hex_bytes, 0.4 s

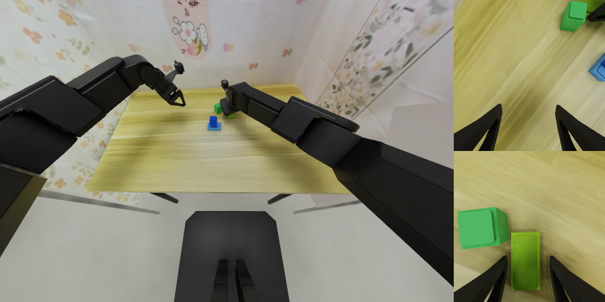R 9 449 490, -20 90 39, 89 0 45, 47. L -208 366 470, 32 90 28, 65 1 -76, 61. Base. Camera 466, 0 86 50, 100 0 0

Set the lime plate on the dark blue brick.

800800800800800800A8580380280080080080061A800800800
